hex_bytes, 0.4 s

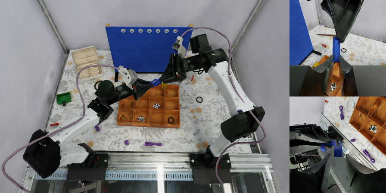R 86 658 466, -83 54 11, 55 80 24, 30. L 24 667 444, 90 -10 42, 42 -1 -91, 11. Camera 981, 0 87 50, 100 0 0

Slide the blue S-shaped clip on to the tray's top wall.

80A80389E80C7FD7FFB03800800800800800800FFF
